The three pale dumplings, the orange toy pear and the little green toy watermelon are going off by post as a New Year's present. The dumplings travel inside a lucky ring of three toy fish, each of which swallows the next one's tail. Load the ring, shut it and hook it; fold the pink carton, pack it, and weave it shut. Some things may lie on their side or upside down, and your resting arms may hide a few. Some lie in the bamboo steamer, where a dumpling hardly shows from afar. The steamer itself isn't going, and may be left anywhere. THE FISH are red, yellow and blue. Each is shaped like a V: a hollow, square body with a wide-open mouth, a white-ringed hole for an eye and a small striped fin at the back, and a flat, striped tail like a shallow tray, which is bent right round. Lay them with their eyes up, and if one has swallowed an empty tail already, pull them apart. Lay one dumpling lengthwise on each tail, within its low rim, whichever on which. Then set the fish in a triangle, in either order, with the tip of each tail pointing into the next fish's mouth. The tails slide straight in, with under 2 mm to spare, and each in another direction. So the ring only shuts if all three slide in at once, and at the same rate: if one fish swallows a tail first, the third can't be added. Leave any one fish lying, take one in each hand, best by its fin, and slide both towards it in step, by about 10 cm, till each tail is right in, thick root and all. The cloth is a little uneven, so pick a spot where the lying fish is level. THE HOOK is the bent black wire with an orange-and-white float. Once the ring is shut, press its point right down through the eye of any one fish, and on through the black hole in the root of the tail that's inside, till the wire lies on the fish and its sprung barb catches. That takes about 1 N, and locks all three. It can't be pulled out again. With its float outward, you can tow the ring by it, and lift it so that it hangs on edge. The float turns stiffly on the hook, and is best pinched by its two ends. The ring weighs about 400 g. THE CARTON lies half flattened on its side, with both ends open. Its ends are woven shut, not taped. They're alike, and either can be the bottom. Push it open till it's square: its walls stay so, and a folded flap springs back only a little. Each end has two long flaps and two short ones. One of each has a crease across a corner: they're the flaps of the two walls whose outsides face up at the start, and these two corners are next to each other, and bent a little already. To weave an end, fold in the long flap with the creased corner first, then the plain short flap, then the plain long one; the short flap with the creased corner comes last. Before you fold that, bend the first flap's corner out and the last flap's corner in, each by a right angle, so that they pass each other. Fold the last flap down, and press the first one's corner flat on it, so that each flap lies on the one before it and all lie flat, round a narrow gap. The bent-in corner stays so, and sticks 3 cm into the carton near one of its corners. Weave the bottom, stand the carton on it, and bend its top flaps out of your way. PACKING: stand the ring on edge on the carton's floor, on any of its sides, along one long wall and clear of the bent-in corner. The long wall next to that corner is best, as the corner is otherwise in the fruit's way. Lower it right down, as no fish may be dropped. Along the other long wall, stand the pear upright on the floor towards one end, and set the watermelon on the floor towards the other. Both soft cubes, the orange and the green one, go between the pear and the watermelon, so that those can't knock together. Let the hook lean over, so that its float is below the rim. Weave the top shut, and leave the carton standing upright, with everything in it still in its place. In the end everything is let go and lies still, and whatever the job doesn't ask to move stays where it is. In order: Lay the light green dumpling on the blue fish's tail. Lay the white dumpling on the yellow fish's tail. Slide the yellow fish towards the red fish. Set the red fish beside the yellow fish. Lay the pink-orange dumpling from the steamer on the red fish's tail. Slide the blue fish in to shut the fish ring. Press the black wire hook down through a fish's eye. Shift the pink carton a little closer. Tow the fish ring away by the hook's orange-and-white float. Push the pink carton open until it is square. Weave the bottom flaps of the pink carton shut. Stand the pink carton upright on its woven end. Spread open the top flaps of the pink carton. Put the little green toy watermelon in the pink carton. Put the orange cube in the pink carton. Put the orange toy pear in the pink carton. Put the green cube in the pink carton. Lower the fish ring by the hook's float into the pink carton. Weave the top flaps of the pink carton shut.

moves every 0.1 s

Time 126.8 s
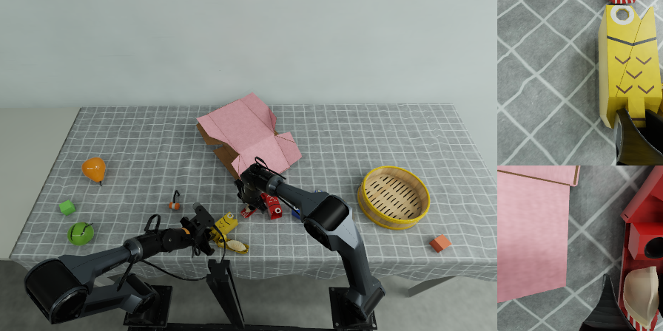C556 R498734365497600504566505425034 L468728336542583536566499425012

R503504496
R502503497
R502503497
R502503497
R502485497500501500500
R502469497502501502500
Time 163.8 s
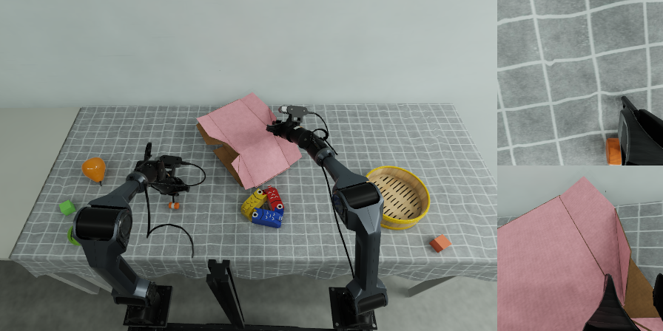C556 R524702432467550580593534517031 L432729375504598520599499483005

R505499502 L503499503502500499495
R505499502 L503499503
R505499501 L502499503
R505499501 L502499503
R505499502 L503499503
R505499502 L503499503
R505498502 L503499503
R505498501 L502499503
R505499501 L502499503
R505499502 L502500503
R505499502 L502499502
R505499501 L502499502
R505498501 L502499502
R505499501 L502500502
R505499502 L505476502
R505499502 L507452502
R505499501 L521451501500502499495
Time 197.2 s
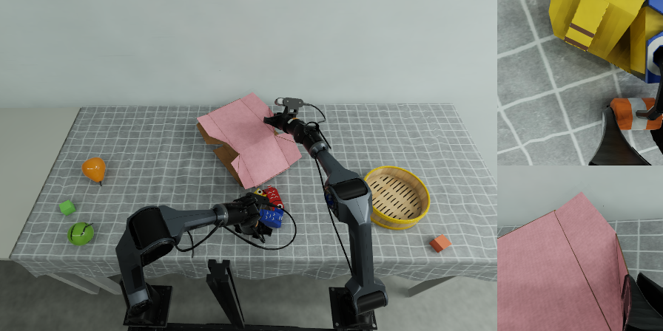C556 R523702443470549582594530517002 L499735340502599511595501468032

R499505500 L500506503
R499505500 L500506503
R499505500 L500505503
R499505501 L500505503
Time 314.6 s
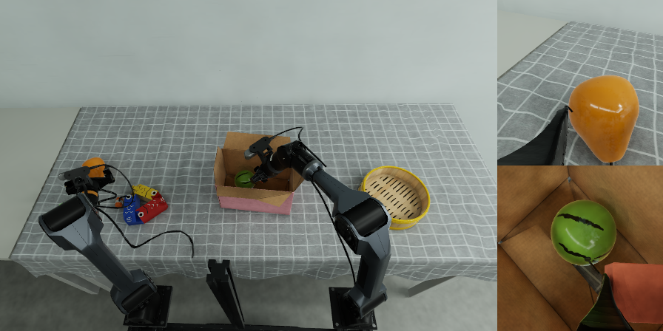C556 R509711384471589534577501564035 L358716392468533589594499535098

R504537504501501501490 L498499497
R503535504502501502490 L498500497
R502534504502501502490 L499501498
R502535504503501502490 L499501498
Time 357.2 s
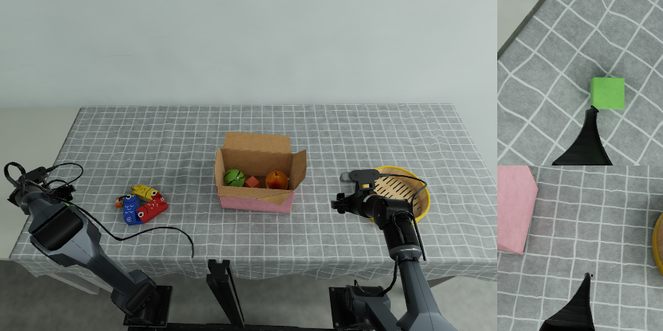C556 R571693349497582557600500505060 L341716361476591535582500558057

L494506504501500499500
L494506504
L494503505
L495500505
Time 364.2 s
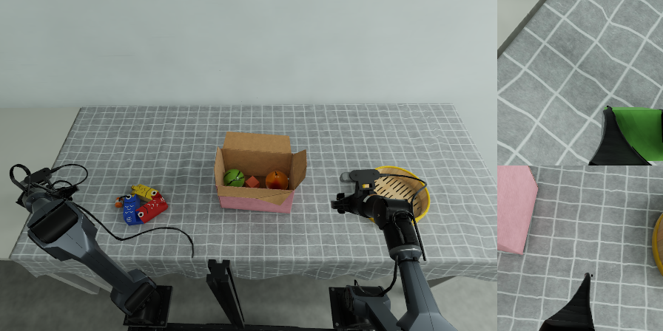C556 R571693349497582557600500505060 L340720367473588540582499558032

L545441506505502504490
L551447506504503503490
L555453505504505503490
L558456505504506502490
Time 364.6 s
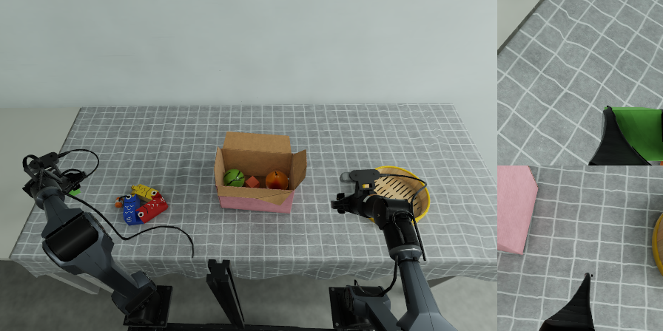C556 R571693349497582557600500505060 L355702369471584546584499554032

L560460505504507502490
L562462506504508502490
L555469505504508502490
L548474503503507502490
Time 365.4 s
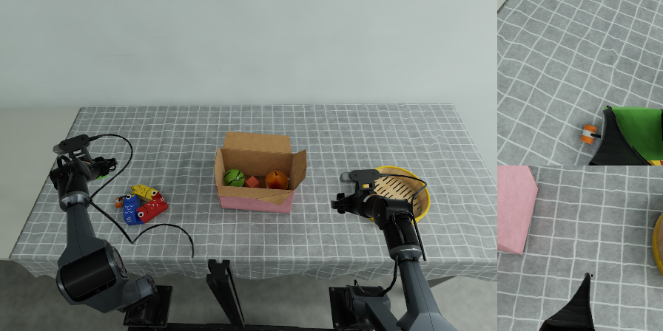C556 R571693349497582557600500505060 L385685374477578558592498539032

L540483501502508500490
L530487499502506500490
L530487500502506500490
L534485501502507500490
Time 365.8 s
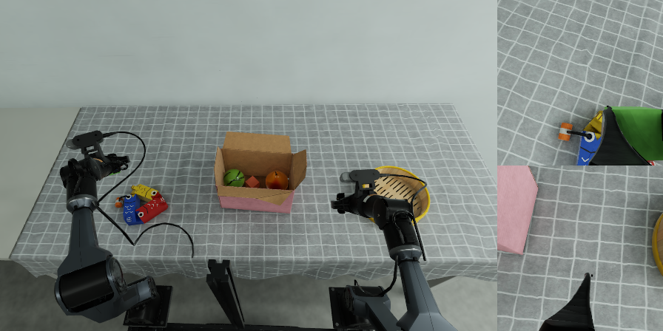C556 R571693349497582557600500505060 L396681375483577561595497531032

L540482502503509500490
L529484501502506501490
L529483502503506501490
L533482502503507500490
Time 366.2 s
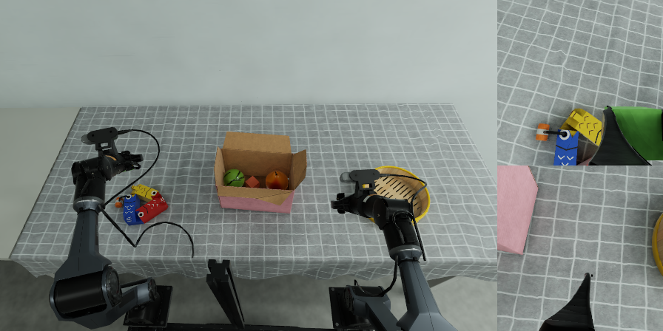C556 R571693349497582557600500505060 L407678376489577563598496522032

L539480503504509500490
L529483501503507500490
L529483501503507500490
L533483502502508499490
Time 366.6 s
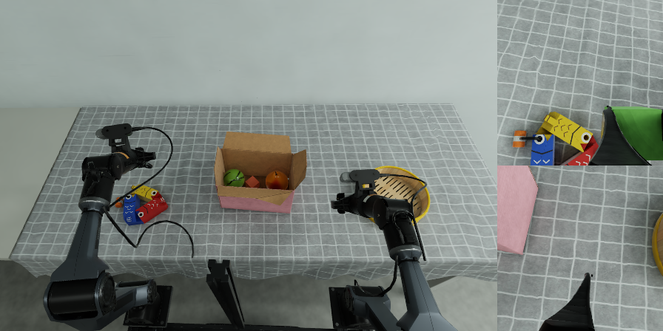C556 R571693349497582557600500505060 L418675377496575566599495512032

L540482503502509499490
L529485502502506499490
L529488502501506499490
L533490503501507499490
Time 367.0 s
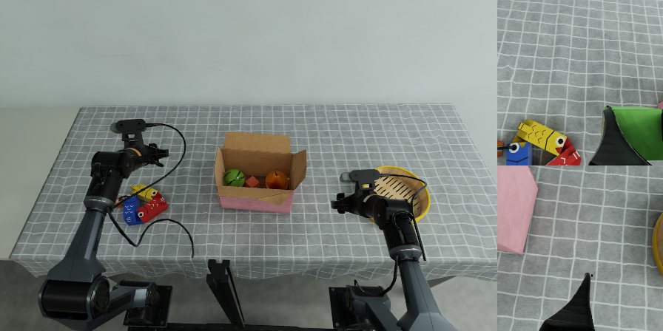C556 R571693349497582557600500505060 L430670377504574567600493502032

L540489504500509499490
L529492503500506499490
L529493504499506499490
L533493504499506499490
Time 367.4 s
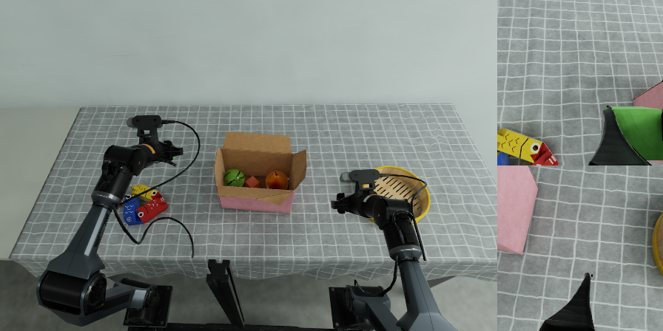C556 R571693349497582557600500505060 L442668378511574566599492492032

L540492505499507499490
L529494503499505499490
L529495503499504500490
L533495504499505500490
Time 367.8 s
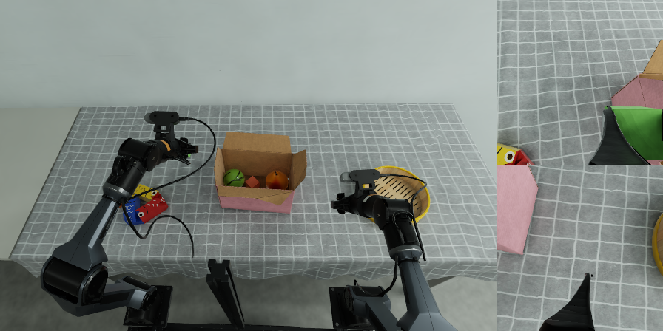C556 R571693349497582557600500505060 L454667379517575564598490485032

L540495505498505499490
L528496504499504499490
L529497503499503500490
L533498503499503500490
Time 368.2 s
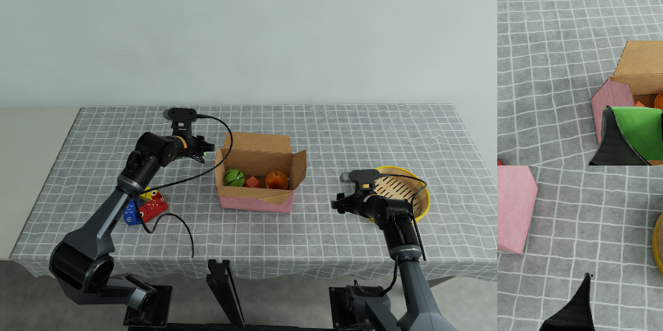C556 R571693349497582557600500505060 L465666380522576561597489479032

L540498504498503500490
L529499504
L528501503498501500490
L532502504
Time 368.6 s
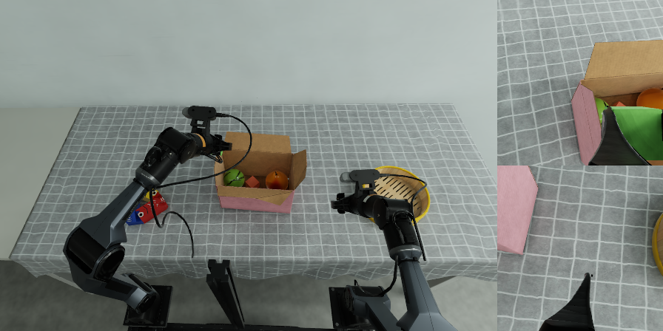C556 R571693349497582557600500505060 L477667381524578558596488476032

L539503504498500500490
L528502503
L527506502497498501490
L529509503497497502490
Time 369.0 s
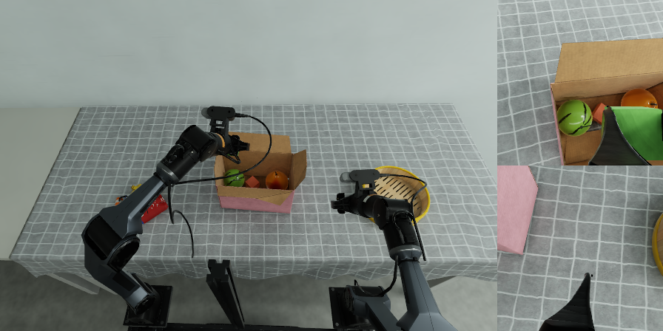C556 R571693349497582557600500505060 L488670382524579556596488475032

L533511503497496502490
L526510502498497502490
L517512501498495502490
L511512501498494503490
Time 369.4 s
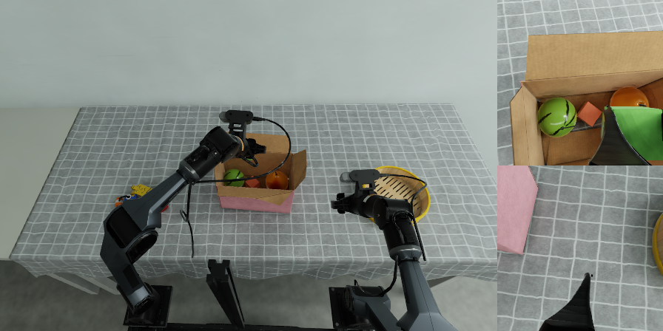C556 R571693349497582557600500505060 L498675382521582553597489478032

L508512501498493503490
L506511501498494503490
L504508501499495502490
L503505500500496502490
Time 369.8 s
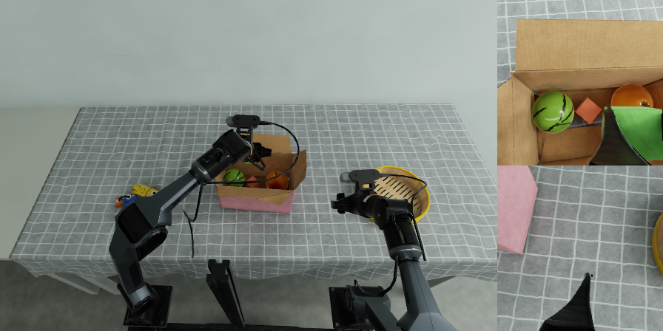C556 R571693349497582557600500505060 L500680382516584551598492483032

L503504500500496502490
L503503501500496502490
L502503501500496502490
L502503501500497502490
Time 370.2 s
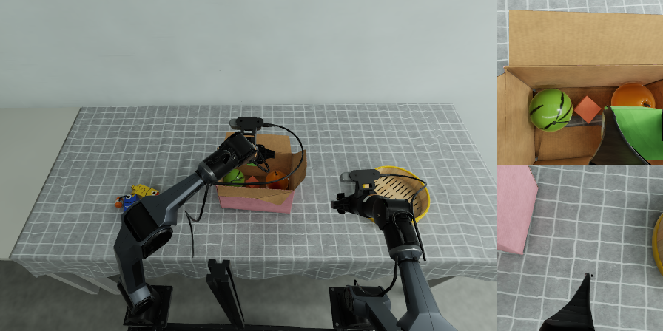C556 R571693349497582557600500505060 L502683381513585551599493486032

hold
hold
L498496500
L497496501
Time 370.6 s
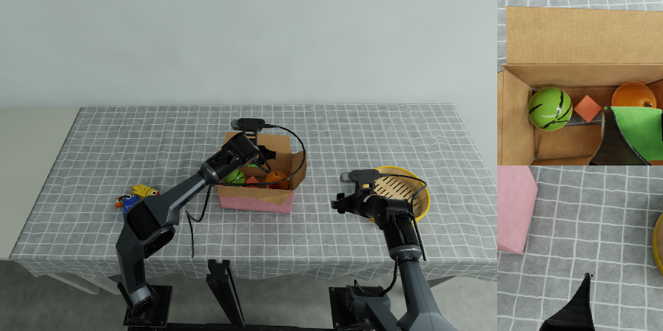C556 R571693349497582557600500505060 L502683381512585551599494486032

L498497501
L498497500
L498497500
L498497500
L498497500
L498497500
L499497500
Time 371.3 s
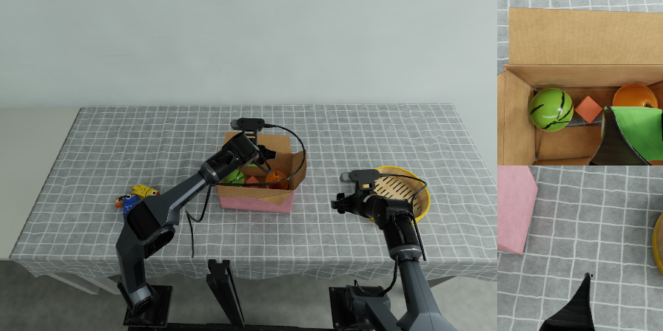C556 R571693349497582557600500505060 L502683382511585551599495487032

L499497500
L500498500
L500498500
L500498500
hold
L500498500
L500498500
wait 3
L500511502499499501490
L500524503497499502490
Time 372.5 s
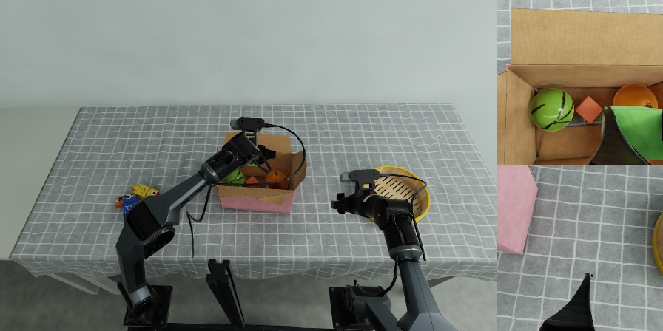C556 R571693349497582557600500505060 L502683382511585551599495488032

L501535505496500502490
L501544506496500503490
L501547508495500504490
L501546508495499503490
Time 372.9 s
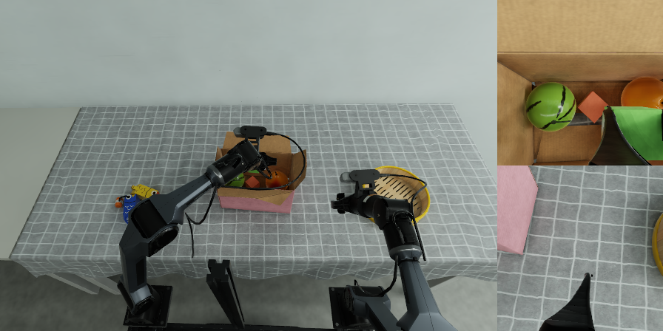C556 R571693349497582557600500505060 L503694382508587548599498488032

L500543509496499503490
L499541508497499502490
L499539508
L498536508
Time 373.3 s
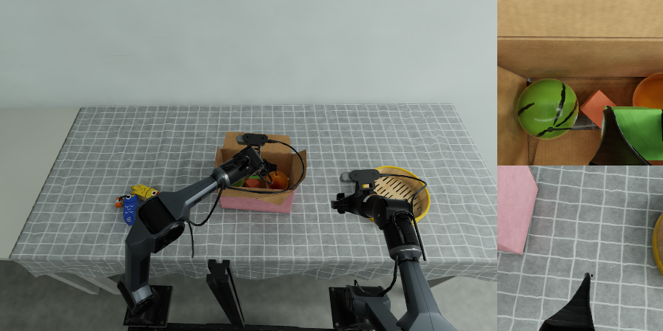C556 R571693349497582557600500505060 L503705384506589546599500488032

L498535508
L498532508
L498525506
L497522506
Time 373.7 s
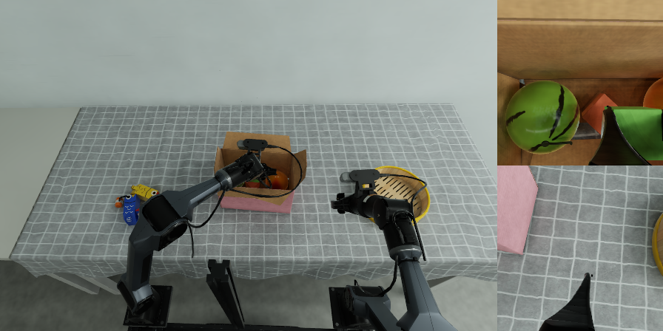C556 R571693349497582557600500505060 L503713385506589546599500488032

L497520506
L497518505
L497518504
L497518504
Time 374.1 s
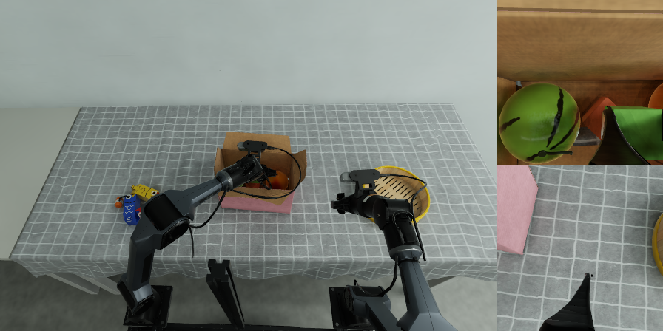C556 R571693349497582557600500505060 L503716386506589546599499488032

L497517504
L496517504
L496517504
L496516503
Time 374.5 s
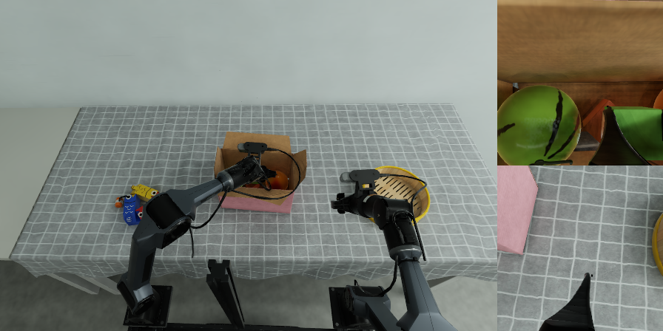C556 R571693349497582557600500505060 L503719387506589546599499488032

L496514503
L496511502
L496510502
L496509501
L497509501
L497509501
L496509501
L496509501
L496509501
L497509501
L496508501
L496508501
L496509501
L496509501
L496510500
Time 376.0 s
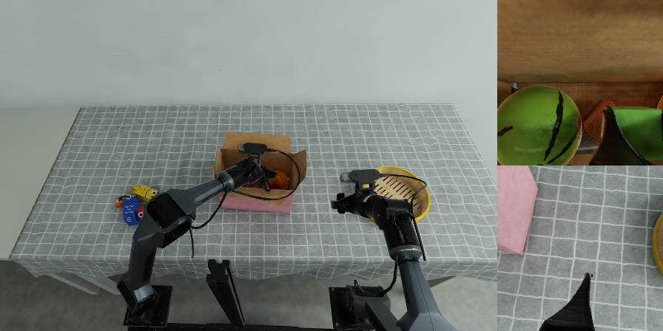C556 R571693349497582557600500505060 L503720387506589546599499489032

L495511500
L495511500
L495510500
L496508500
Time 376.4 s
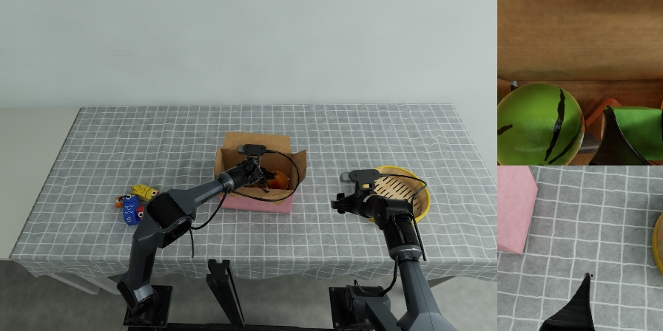C556 R571693349497582557600500505060 L502721387505589546599500489032

L496507501499500500514
L496506501499500500512
L497506501499500500508
L497506501
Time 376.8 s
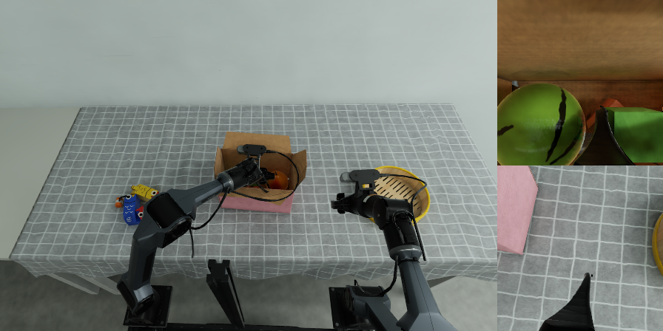C556 R571693349497582557600500505060 L502721387505589546599500489042

L497506501
L497506500
L497506501
L497506500
L497498500
L497490500
L497481499
L498472497
L498464494
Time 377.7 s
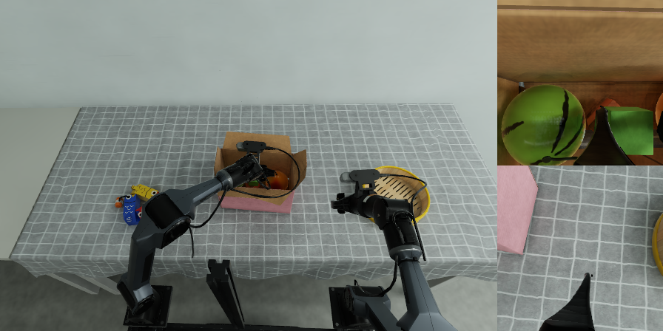C556 R571693349497582557600500505060 L502716387505589545599500489042

L499461491
L500455489501501498500
L501450488503501497500
L501444489506501495500
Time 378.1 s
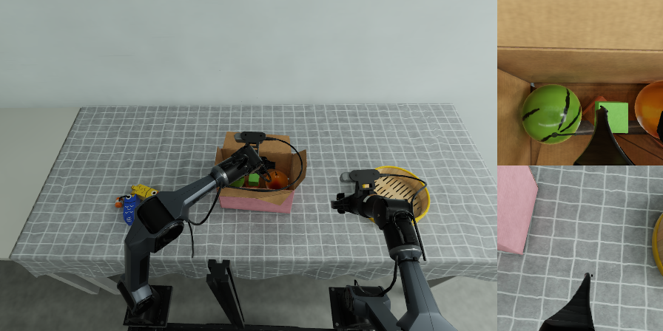C556 R571693349497582557600500505060 L502701385507588548599498490042

L501441491508501493500
L498438493509500491500
L495436495509498490500
L479441497507493487511
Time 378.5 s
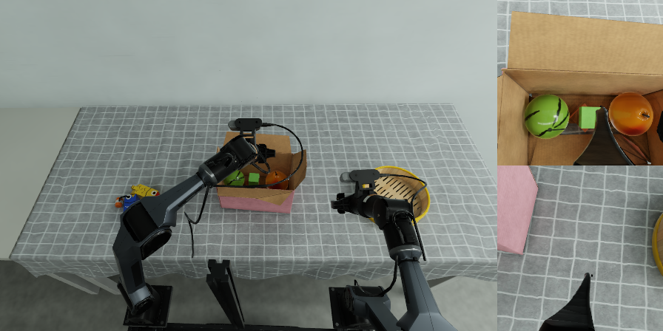C556 R571693349497582557600500505060 L502681383515581556599488490045

L464446498505488485511
L455463498502486487506
L451480499499485490500
L453494497497486493500
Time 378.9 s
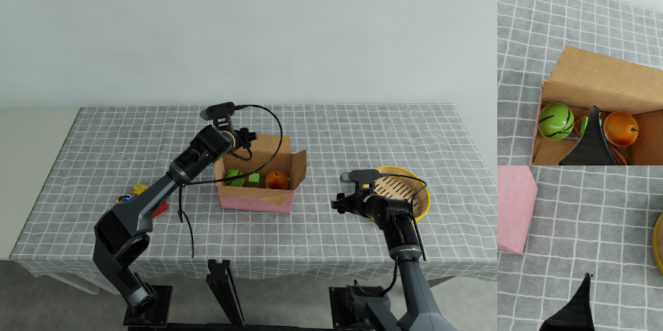C556 R571693349497582557600500505060 L489666383518576562597475504053

L466500497496490496500
L466503497496490496500
L462505497496489497500
L456506496496487496500
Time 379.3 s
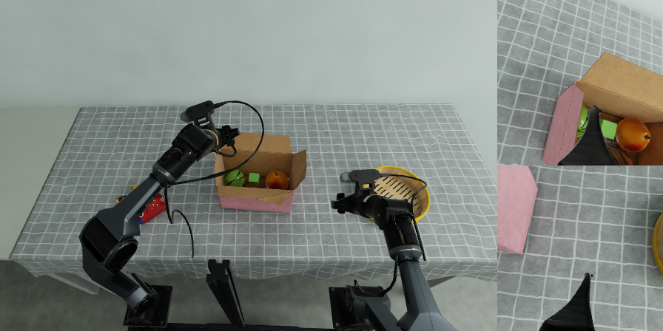C556 R571693349497582557600500505060 L477665383513577562594471516053

L464505497497490497500
L465507496497490497500
L462509495496489497500
L458511495496487497500
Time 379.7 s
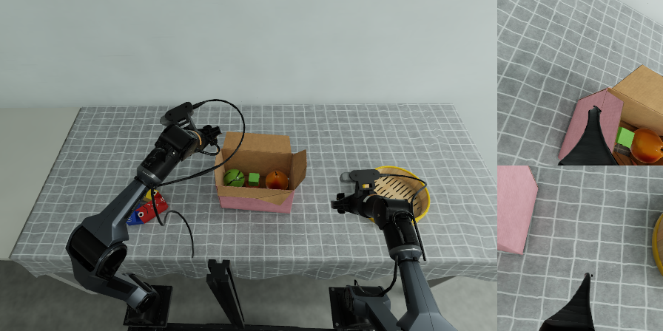C556 R571693349497582557600500505060 L464666383507578562591470529053

L466509496497489497500
L466510496497489497500
L463512495496487497500
L458514494495486497500
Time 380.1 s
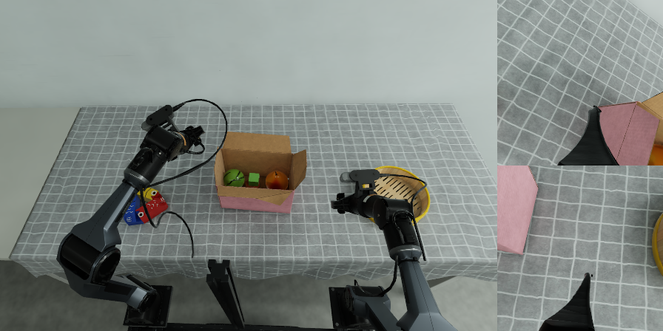C556 R571693349497582557600500505060 L452668382500580560585469542053

L468512495496489497500
L468514494496488498500
L465517494495487498500
L459519493495485497500
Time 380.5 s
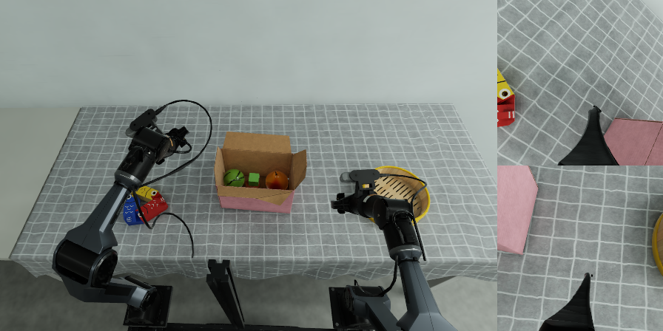C556 R571693349497582557600500505060 L440671381493582557578469554053

L469515494496489498500
L471515493496488497500
L468517493495487497500
L463520492495485497500
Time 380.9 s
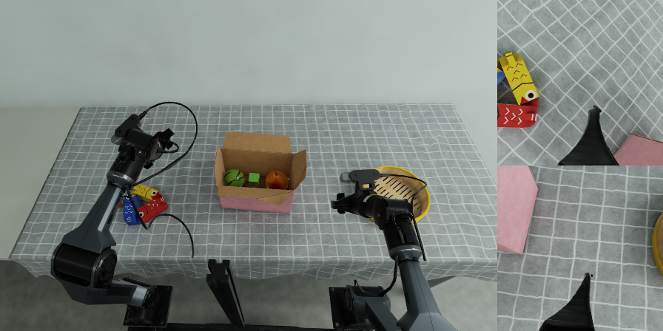C556 R571693349497582557600500505060 L429675380486584552569470566053

L460523491494484497500
L461524491493483496500
L463523492494484496500
L464526491493484496500
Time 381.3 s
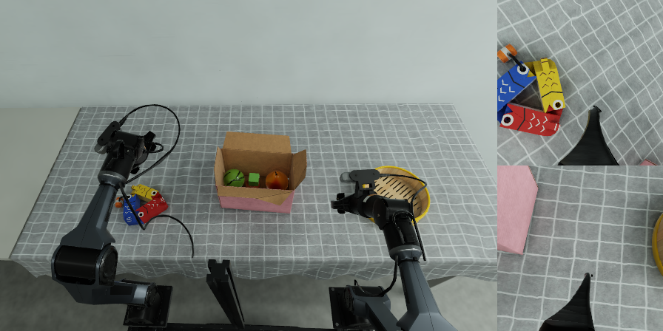C556 R571693349497582557600500505060 L416679378479587545555472579053

L464531491491484496500
L467532492491484496500
L467534492491484495500
L467536490491484495500
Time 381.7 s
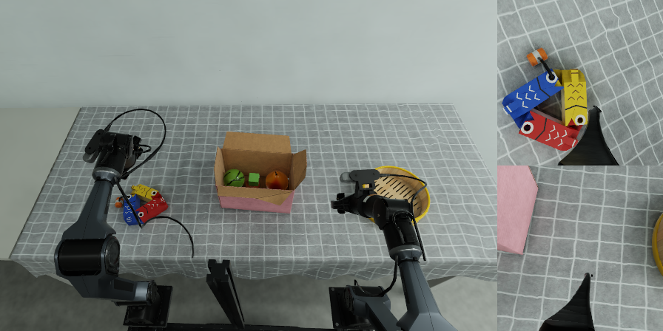C556 R571693349497582557600500505060 L405687376475590535539476589053

L469535490491485495500
L470537491491485494500
L471538491491484493500
L473537491491485493500
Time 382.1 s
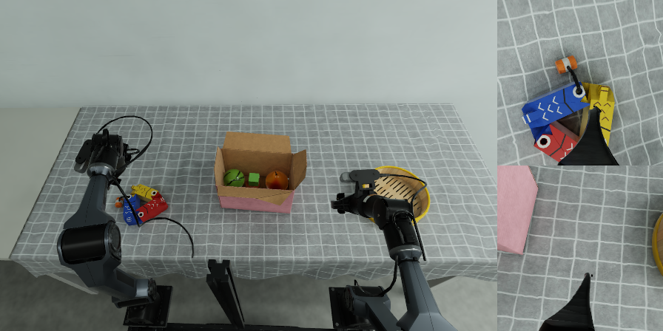C556 R571693349497582557600500505060 L394696374474594523522483596053

L475540491490485493500
L477541491490485493500
L479540491491486493500
L487529494494490494500
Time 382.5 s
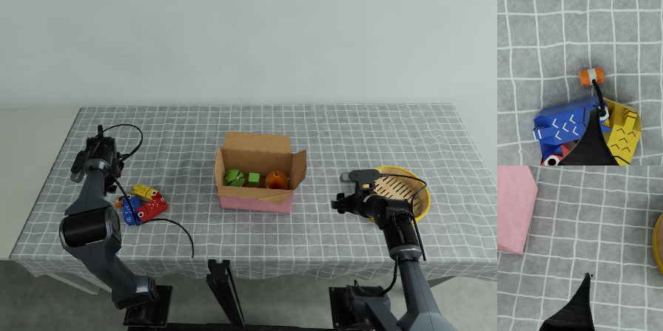C556 R571693349497582557600500505060 L387707372476597509507492599053

L492526495495492495500
L495525497495493495500
L495525497495494495500
L496523497495494495500
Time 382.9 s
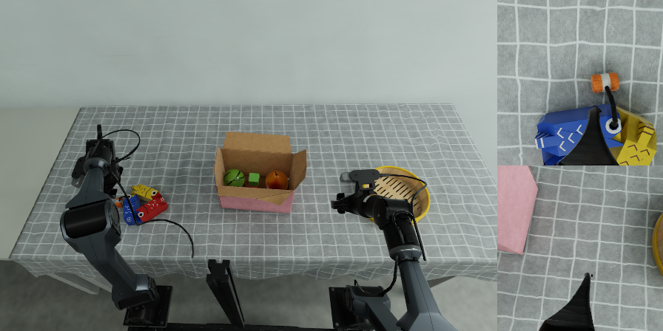C556 R571693349497582557600500505060 L385713371479598503500497600053

L496519498496495496500
L497516498497495497500
L497514498498496497500
L498514499498496497500
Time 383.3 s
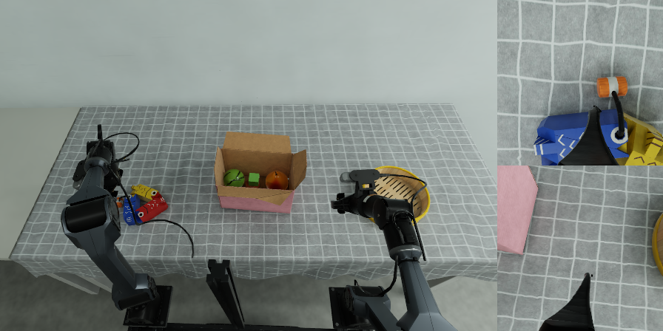C556 R571693349497582557600500505060 L384717370481598499497501600053

L498514498498496497500
L498514499498496497500
L498510499499497497500
L499508500499498498500
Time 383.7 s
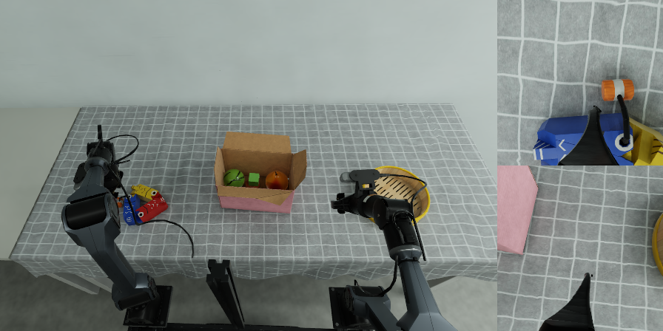C556 R571693349497582557600500505060 L383719370482598496494503600053

L499506500
L499505500
L500505500
L500505500
L500505500
L500505500
L500505500
L500505500
L500505500
L500504499
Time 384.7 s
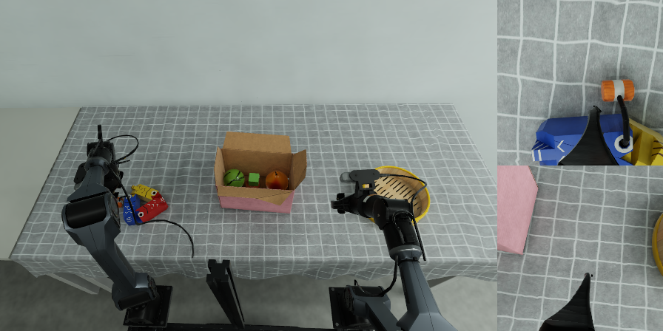C556 R571693349497582557600500505060 L383720370483598496494503600053

L500503499
L499502499
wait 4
L498513501500498499500
L497522502500497499500
